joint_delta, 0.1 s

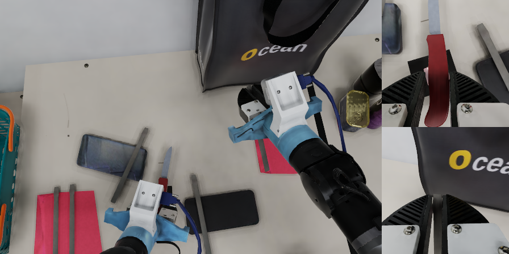R joints 15 76 -50 -8 11 7, 402 -183 204, 82 20 -54, 24 -97 1, 11. L joints -64 89 -43 43 31 -77, 229 31 45, 48 -18 -86, -34 -94 1, 26. Camera 164 -40 733, 33 -3 -94, -11 -99 -1

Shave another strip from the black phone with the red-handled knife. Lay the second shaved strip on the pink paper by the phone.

R448565438517630478495 L414539477535617261474
